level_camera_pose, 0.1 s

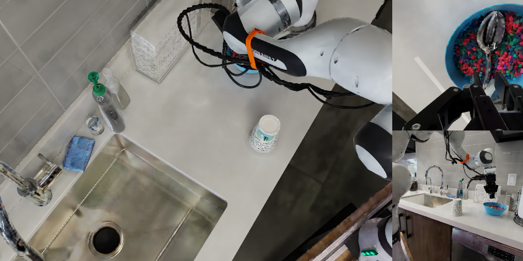R 186 929 679, 20 97 11, -48 0 88, 25. Camera 1062, 0 92 39, 100 0 0
R547732420520597511452500588025

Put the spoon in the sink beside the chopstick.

R546732425523597512452500588024
